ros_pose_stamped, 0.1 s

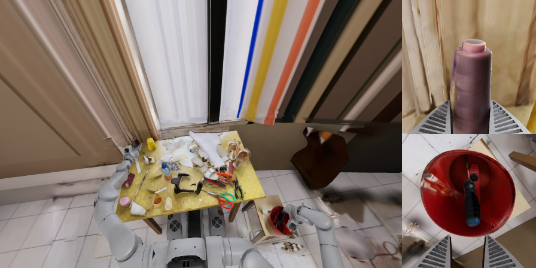R 220 -642 3, 29 -24 -93, 64 77 0, 45. L 849 481 74, 95 0 -31, 1 -100 2, 50. Camera -77 -61 1121, 69 -3 -72, -6 -100 -3
right_pose: {position: {x: 0.2196, y: -0.6420, z: 0.0028}, orientation: {x: 0.334, y: 0.923, z: -0.065, w: 0.179}}
right_gripper: {position: 0.0449}
left_pose: {position: {x: 0.8487, y: 0.4810, z: 0.0736}, orientation: {x: 0.809, y: 0.009, z: 0.588, w: 0.004}}
left_gripper: {position: 0.0503}

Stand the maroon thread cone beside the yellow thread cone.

right_pose: {position: {x: 0.2196, y: -0.6421, z: 0.0026}, orientation: {x: 0.335, y: 0.923, z: -0.065, w: 0.179}}
right_gripper: {position: 0.0456}
left_pose: {position: {x: 0.8494, y: 0.4780, z: 0.0602}, orientation: {x: 0.809, y: 0.006, z: 0.587, w: 0.007}}
left_gripper: {position: 0.0328}
